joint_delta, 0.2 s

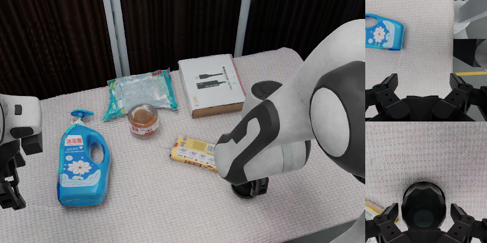R joints 0 1 1 -162 0 163 44, 366 -245 50, 0 0 -100, -100 -3 0, 85. L joints 0 -40 0 -153 -1 111 44, 324 247 296, -3 -1 -100, -100 -1 3, 85. Camera -111 45 949, 61 -15 -78, -24 -97 0

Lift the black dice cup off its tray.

R499506499502498503502500
